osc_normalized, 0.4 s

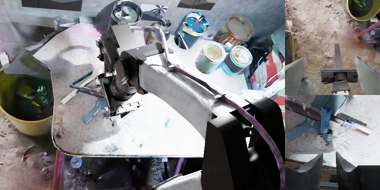R 230 -153 45, 11 2 -99, 22 -98 0, 22. L 277 272 315, 46 1 -89, 0 -100 -1, 87. Camera -3 7 711, 37 -31 -88, -12 -95 28

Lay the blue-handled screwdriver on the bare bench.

[0.014, -0.003, -0.076, 0.000, 0.000, 0.000, 0.48, 0.000, 0.000, 0.000, 0.000, 0.000, 0.000, -1.00]
